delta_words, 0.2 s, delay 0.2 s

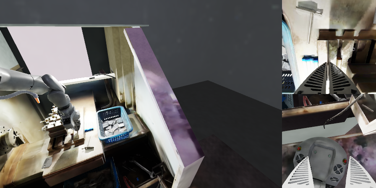R 88 854 149, -6 98 20, 96 0 27, 119. L -443 595 558, -10 97 23, -91 0 -42, 4. Base. Camera 647, 0 50 87, 100 1 0

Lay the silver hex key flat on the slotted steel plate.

L left 1 down 4 away 2 tipaway 0 close 4 B500500500
